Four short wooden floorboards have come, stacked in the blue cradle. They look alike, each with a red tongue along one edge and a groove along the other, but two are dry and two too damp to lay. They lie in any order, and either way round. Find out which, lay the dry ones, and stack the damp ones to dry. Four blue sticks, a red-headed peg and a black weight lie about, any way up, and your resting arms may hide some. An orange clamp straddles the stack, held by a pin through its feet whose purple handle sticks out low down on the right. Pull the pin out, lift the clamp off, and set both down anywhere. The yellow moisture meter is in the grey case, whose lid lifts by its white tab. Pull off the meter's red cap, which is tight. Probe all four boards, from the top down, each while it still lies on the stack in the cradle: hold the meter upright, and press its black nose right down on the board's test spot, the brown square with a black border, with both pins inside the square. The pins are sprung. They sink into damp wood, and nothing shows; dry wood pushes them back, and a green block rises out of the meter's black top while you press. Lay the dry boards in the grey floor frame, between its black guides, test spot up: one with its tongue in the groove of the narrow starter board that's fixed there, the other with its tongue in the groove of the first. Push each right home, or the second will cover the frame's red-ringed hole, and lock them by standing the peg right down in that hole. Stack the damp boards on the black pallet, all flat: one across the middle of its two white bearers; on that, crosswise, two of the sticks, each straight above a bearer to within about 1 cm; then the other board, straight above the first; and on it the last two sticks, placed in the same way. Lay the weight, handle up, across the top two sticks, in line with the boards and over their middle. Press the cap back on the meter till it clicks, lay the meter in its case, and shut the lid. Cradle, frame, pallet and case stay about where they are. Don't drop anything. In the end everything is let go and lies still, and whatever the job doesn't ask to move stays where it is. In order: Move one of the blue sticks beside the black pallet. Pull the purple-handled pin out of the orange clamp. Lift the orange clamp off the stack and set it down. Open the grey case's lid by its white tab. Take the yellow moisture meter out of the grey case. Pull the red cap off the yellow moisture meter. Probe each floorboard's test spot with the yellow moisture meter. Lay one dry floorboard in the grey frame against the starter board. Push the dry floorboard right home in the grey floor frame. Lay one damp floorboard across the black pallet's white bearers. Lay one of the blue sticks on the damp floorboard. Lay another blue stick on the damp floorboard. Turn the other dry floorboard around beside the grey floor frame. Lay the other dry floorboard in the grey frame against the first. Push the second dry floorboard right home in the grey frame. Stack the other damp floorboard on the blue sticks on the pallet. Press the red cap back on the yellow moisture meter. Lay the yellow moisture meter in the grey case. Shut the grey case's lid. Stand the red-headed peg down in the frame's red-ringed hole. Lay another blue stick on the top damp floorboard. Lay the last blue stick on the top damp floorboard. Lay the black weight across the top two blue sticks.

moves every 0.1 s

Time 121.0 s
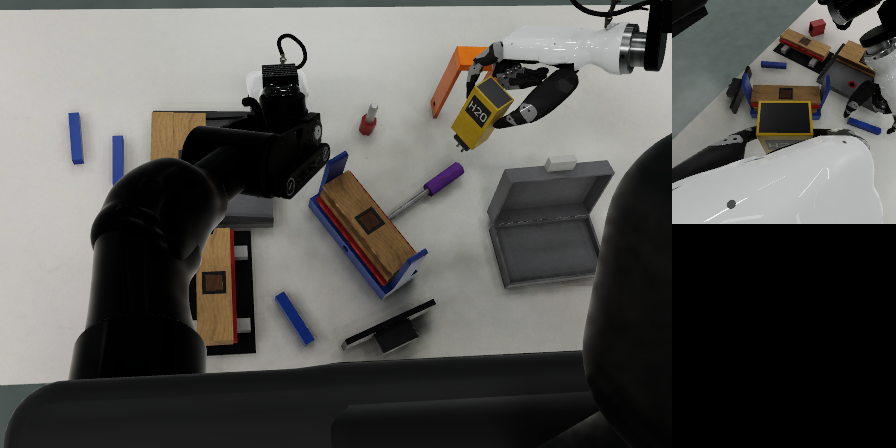C565 R568665362442565451436502577039e641606308 L520715385549587508473506596088e481635305

L502508501
L501505500500500500460
L501502499500501500460
L500500500500501501460
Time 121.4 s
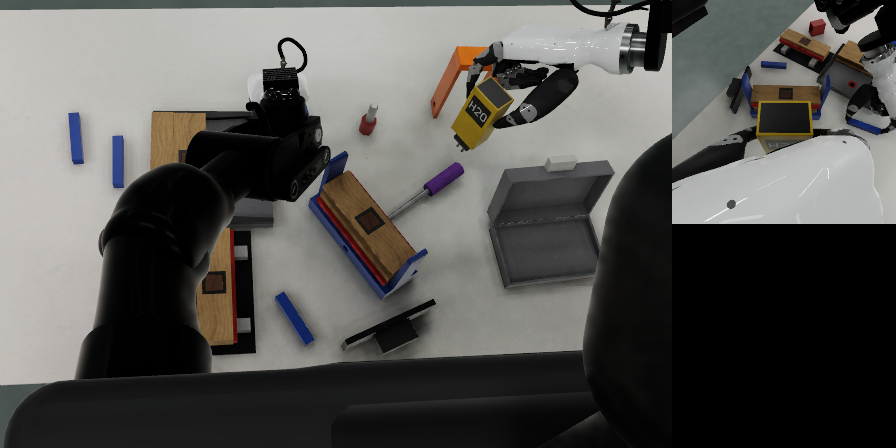C565 R568665362442565451436502577039e641606308 L520717385550586508473506596073e483636305

L500500500500500501460
L500500500500500501460
L499494500
L499488500
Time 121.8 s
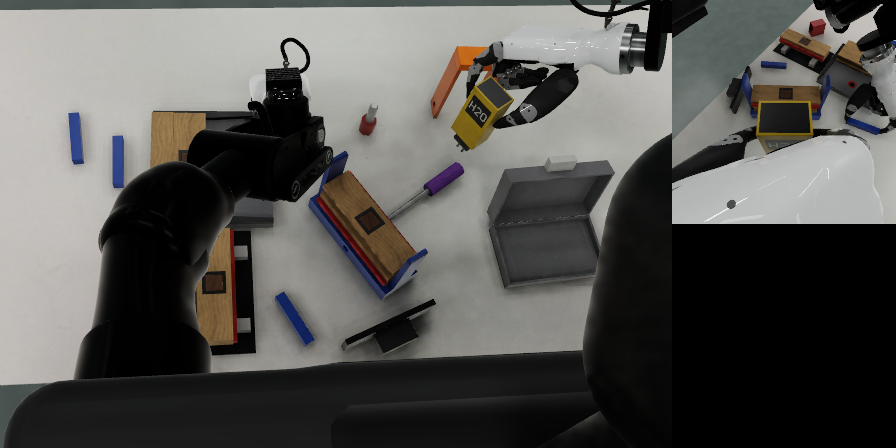C565 R568665362442565451436502577039e641606308 L521717384549587508473507596073e483636305

L498484502
L498484502
L498484501
L498488501
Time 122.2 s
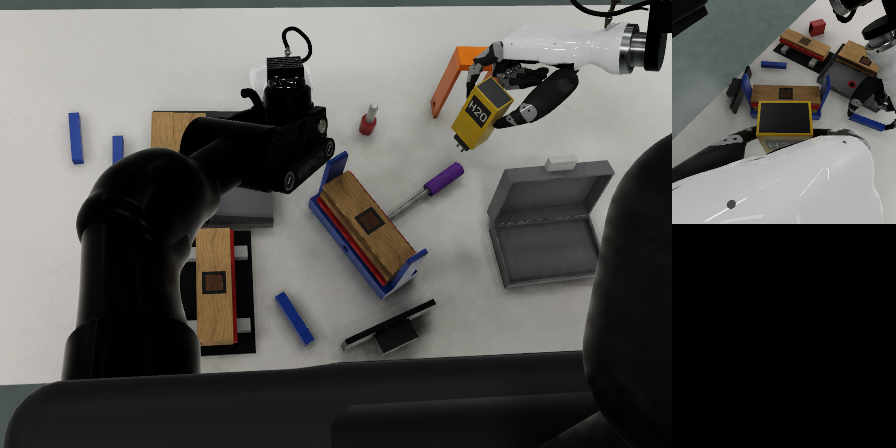C565 R568665362442565451436502577039e641606308 L521711384549587508473507596073e479632306

L497488500
L497487498
L496484498
L497488499
